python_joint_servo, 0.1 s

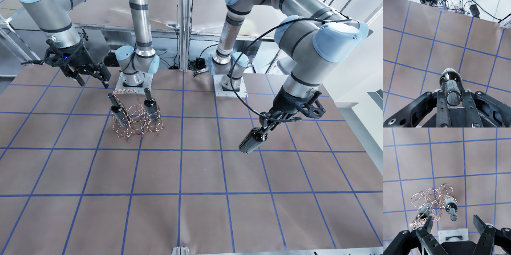R joints 77 -100 94 -86 -92 -10, 439 -344 384, -1 -2 -100, -4 -100 2, 88. L joints -83 -99 -80 -84 91 -8, 602 319 370, 11 3 -99, 26 -96 0, 29. Camera 871 -1 817, -50 6 -86, 1 100 7
right.servo_j([1.341, -1.739, 1.643, -1.496, -1.601, -0.176])
right.gripper.move(0.088)
left.servo_j([-1.452, -1.723, -1.388, -1.465, 1.588, -0.135])
left.gripper.move(0.029)

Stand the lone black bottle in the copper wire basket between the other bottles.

right.servo_j([1.136, -1.821, 1.686, -1.464, -1.595, -0.381])
left.servo_j([-1.603, -1.608, -1.479, -1.492, 1.608, -0.283])
left.gripper.move(0.000)
